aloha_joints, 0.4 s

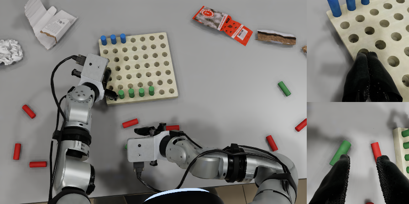R joints -30 -32 65 -29 9 57 11, 246 40 44, 40 60 -69, 89 -9 44, 30. L joints -42 15 -18 52 -11 25 -20, 437 104 23, 72 -37 -60, -46 -89 -1, 0. Camera 7 31 963, 34 -4 -94, -11 -99 0
[-0.739, 0.258, -0.312, 0.914, -0.198, 0.436, -0.350, 0.00, -0.520, -0.558, 1.129, -0.498, 0.155, 0.994, 0.193, 0.38]

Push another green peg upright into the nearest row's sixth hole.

[-0.731, 0.259, -0.318, 0.913, -0.197, 0.460, -0.353, 0.00, -0.336, -0.477, 0.958, -0.513, 0.220, 1.019, 0.165, 0.39]
